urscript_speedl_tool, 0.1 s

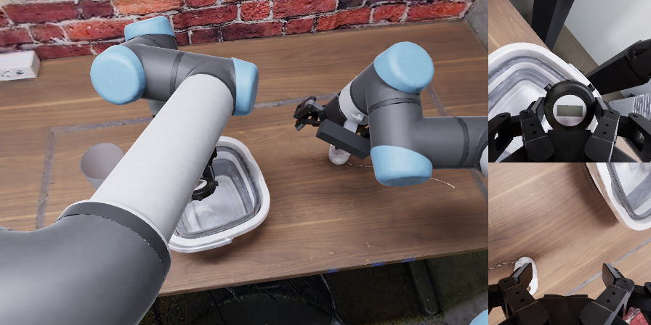R 153 683 513, -26 92 28, -90 -34 29, 85. L -87 682 394, 23 81 -53, -53 -35 -77, 59. Camera 875, 0 84 55, 100 0 0

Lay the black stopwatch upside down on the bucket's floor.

speedl(in_tool([-0.113, -0.113, 0.065, 0.41, 0.40, -1.23]), a=5) # right
rq_move(0) # right
speedl(in_tool([-0.022, -0.051, 0.049, 0.32, -0.78, 0.71]), a=5) # left
rq_move(108) # left
